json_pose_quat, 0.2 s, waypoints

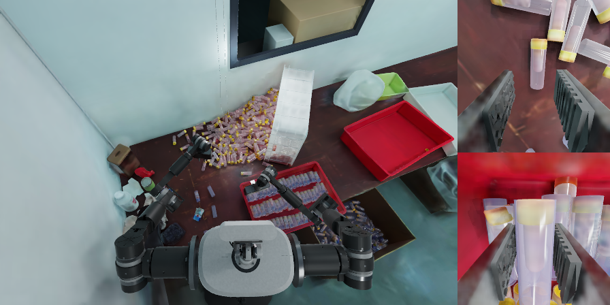R 448 -103 63, 19 7 -98, 30 -95 -1, 26. L 663 227 99, 8 -1 -100, -16 -99 0, 30. Camera -93 48 1462, 51 0 -86, -2 -100 -1
{"right": {"position": [0.448, -0.103, 0.063], "rotation": [0.019, -0.983, -0.152, -0.099], "gripper": 0.026}, "left": {"position": [0.663, 0.227, 0.099], "rotation": [0.003, 0.996, -0.083, 0.041], "gripper": 0.030}}

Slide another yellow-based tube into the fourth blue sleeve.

{"right": {"position": [0.448, -0.103, 0.062], "rotation": [0.016, -0.983, -0.152, -0.098], "gripper": 0.022}, "left": {"position": [0.663, 0.226, 0.100], "rotation": [0.007, 0.996, -0.082, 0.040], "gripper": 0.031}}
